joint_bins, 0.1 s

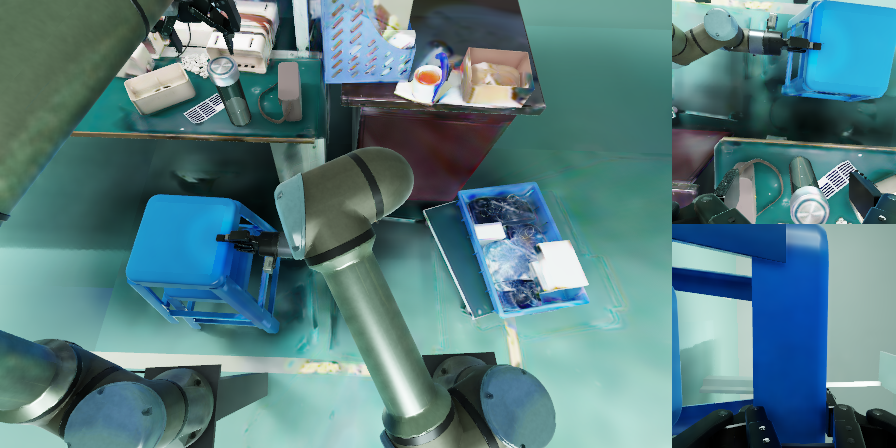R joints 115 -23 97 -80 31 -85, 423 295 -120, 10 99 5, 0 -5 100, 42. L joints 66 -78 73 -91 -88 -23, 606 187 376, 10 0 -100, 0 100 0, 87. Camera 75 -22 793, 39 -3 -92, -4 -100 1

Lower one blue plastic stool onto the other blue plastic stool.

128 130 127 127 128 128 3 128 128 128 128 128 128 255
